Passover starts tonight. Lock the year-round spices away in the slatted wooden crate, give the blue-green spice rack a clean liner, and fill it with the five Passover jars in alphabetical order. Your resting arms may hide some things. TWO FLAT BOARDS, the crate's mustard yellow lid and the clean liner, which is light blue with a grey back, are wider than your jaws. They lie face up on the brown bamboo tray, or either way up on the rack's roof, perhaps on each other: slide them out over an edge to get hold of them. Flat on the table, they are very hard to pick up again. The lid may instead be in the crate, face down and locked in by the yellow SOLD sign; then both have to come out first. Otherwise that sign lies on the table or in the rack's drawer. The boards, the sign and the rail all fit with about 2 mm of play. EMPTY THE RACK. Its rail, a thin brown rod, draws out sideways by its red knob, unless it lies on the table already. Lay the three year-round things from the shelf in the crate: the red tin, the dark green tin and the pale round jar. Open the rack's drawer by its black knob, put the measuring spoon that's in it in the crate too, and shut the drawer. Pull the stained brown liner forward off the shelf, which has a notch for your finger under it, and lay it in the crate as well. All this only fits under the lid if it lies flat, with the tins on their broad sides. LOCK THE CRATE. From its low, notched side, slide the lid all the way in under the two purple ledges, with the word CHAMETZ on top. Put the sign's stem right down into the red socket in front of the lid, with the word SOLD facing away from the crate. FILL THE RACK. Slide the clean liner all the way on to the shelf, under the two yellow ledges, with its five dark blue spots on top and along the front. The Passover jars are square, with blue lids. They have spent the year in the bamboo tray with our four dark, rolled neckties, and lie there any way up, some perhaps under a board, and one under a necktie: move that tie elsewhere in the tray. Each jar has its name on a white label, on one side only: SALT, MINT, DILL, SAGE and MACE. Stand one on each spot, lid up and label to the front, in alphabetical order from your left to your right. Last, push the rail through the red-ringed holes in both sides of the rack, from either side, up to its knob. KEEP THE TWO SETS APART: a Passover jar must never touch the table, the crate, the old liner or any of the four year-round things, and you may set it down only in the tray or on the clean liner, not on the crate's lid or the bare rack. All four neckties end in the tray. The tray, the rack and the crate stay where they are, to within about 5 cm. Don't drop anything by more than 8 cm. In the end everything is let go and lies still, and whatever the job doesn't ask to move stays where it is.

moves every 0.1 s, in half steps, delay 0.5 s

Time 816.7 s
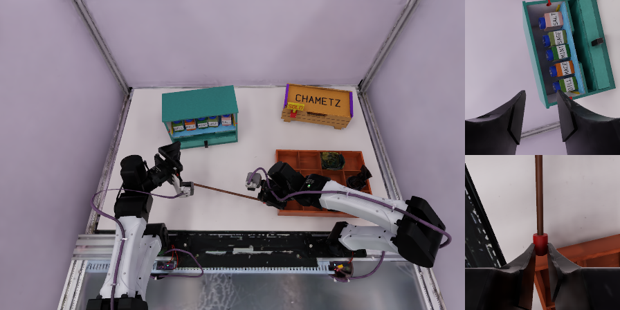C560 R528719330445582517525496597017 L454680358564526572483597480043

R524438553526474516490
R536438566530476516490
R528444555527478514490
R525448556528476512490 L508506497500500500540
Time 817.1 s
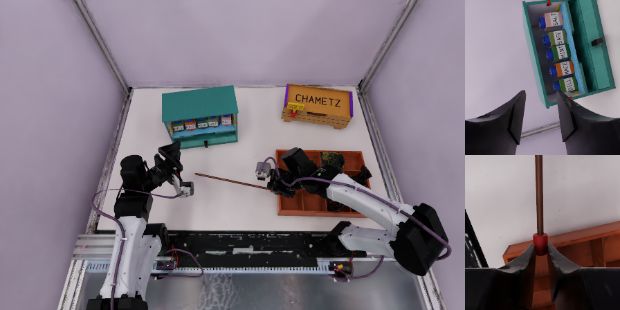C560 R535715339442579520521491597017 L454680358564526572483597480043

R524450558528476512490 L518512496500500500540
R534450569532478512490 L523516494500500500536
R527454557528480512490 L517512498502496501509
R525452556532478512490 L510506503504492502505
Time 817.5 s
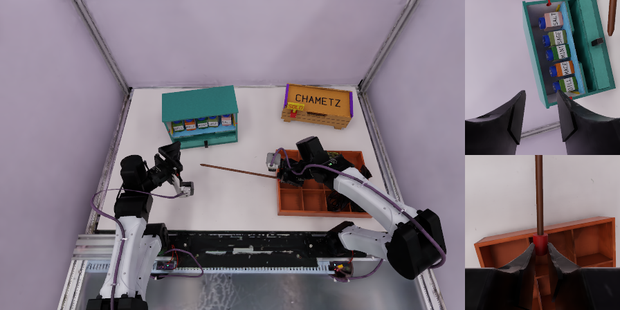C560 R542710348438574525516482597017 L454680358564526572483597480043

R526452563535478511490 L508506506504490502500
R536450575540480510490 L511508506504490502500
R527452566536482509490 L505508507504490502500
R525450569541482508490 L505506507504488500500
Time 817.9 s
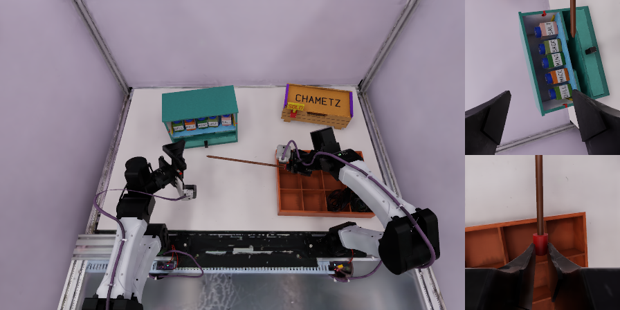C560 R548708357435571529512472595017 L459684356568528568483596479089

R527446575546480508490 L506504505506488501500
R538446587550482508490 L513506505506488501500
R528448573541484508490 L505500507506488501500
R526450572545484505490 L504500509507486499500
